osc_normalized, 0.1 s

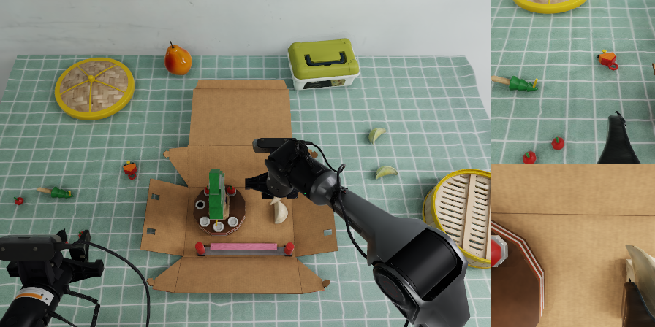R 345 -77 76, 18 0 -98, 1 -100 0, 24. L 200 298 204, 85 0 -52, 0 -100 0, 35. Camera 0 -3 851, 47 0 -88, 0 -100 0

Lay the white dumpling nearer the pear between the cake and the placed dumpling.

[-0.031, 0.044, -0.030, -0.003, -0.011, -0.002, 0.62, 0.000, 0.000, 0.000, 0.000, 0.000, 0.000, 0.28]
